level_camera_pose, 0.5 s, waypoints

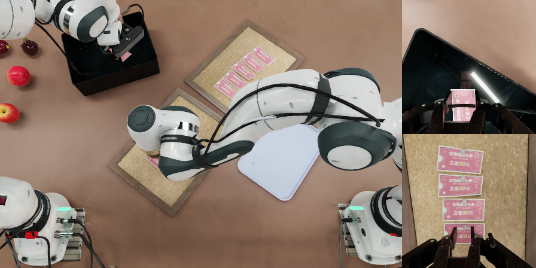R -151 1000 279, 0 100 2, 77 1 -64, 29. L -302 951 659, -1 100 2, -65 1 -76, 46. Camera 1038, -1 94 34, 100 1 0
R462750320500600502577501436029 L425738415499600502435501424046

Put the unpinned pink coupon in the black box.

R462745319501600500576499435029 L425752419501600501434501425006
